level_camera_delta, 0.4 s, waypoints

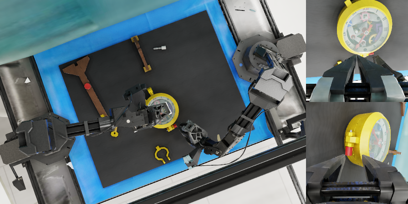R 106 1290 -5, -67 63 38, -40 -75 53, 27. L -1 1208 36, 16 99 5, 88 -16 45, 0. Camera 1361, 0 100 8, 100 0 0

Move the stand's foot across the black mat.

R442451568525486454501 L414442510535570477500
